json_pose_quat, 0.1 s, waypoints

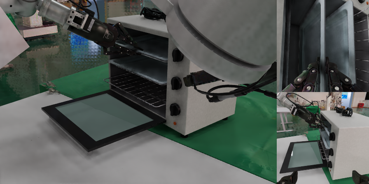R 344 -198 247, 27 84 -47, 95 -31 0, 119. L 475 145 227, 74 -48 -48, -51 7 -86, 12. Camera -227 -555 485, 66 65 -38, 70 -71 0
{"right": {"position": [0.344, -0.198, 0.247], "rotation": [0.303, -0.693, -0.506, -0.415], "gripper": 0.119}, "left": {"position": [0.475, 0.145, 0.227], "rotation": [0.192, -0.492, 0.704, -0.474], "gripper": 0.012}}

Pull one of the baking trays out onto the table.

{"right": {"position": [0.345, -0.199, 0.247], "rotation": [0.303, -0.695, -0.503, -0.415]}, "left": {"position": [0.476, 0.147, 0.227], "rotation": [0.192, -0.494, 0.704, -0.473], "gripper": 0.000}}
